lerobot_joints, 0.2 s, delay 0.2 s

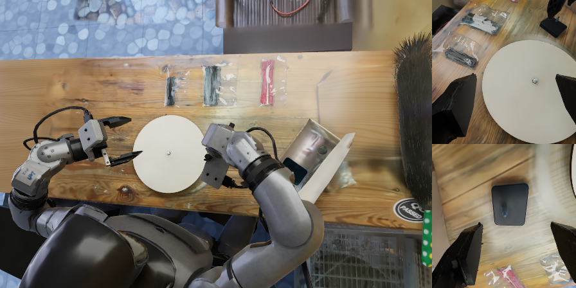R joints -111 -48 98 -4 9 -21 68, 252 -46 61, 0 -1 -100, 7 100 -1, 69. L joints 25 65 71 -50 -73 68 -39, 191 180 124, 59 -57 -58, -69 -72 1, 79. Camera 221 -146 708, 5 22 -97, 39 -90 -19
{"right_j1.pos": -111.0, "right_j2.pos": -47.6, "right_j3.pos": 97.7, "right_j4.pos": -4.0, "right_j5.pos": 8.7, "right_j6.pos": -21.2, "right_j7.pos": 68.4, "right_grip.pos": 87, "left_j1.pos": 25.2, "left_j2.pos": 65.0, "left_j3.pos": 70.6, "left_j4.pos": -50.1, "left_j5.pos": -72.8, "left_j6.pos": 68.3, "left_j7.pos": -39.2, "left_grip.pos": 99}

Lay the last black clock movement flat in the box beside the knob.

{"right_j1.pos": -110.5, "right_j2.pos": -47.4, "right_j3.pos": 97.8, "right_j4.pos": -4.3, "right_j5.pos": 9.0, "right_j6.pos": -20.7, "right_j7.pos": 68.2, "right_grip.pos": 88, "left_j1.pos": 25.5, "left_j2.pos": 65.1, "left_j3.pos": 70.7, "left_j4.pos": -50.0, "left_j5.pos": -72.9, "left_j6.pos": 68.1, "left_j7.pos": -39.0, "left_grip.pos": 100}
